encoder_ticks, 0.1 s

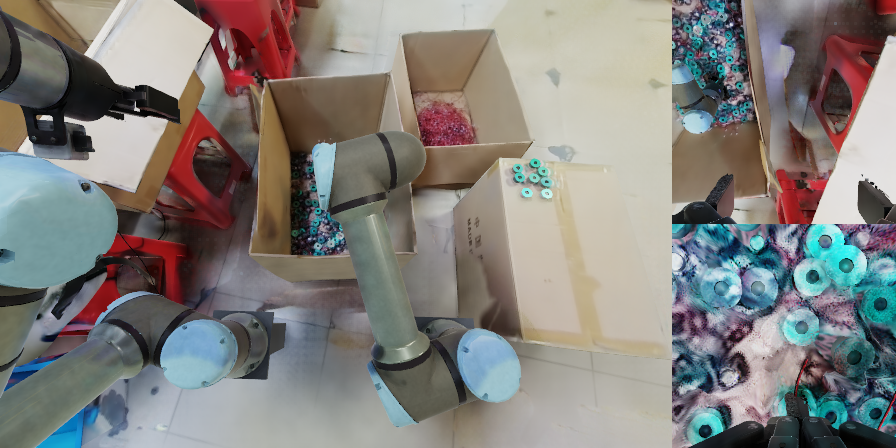R joints 108 -17 82 -155 -90 -103, 594 76 64, 0 0 -100, -84 -54 0, 1. L joints 72 -126 113 -103 -82 -14, 375 325 796, 45 2 -89, 2 100 3, 87. Camera 68 5 1151, 33 2 -94, 3 -100 -1
3281,1851,2981,281,1025,872,1,2869,618,3333,873,1120,1892,87

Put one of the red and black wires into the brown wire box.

3284,1807,3008,298,1025,875,0,2869,618,3333,873,1120,1892,87
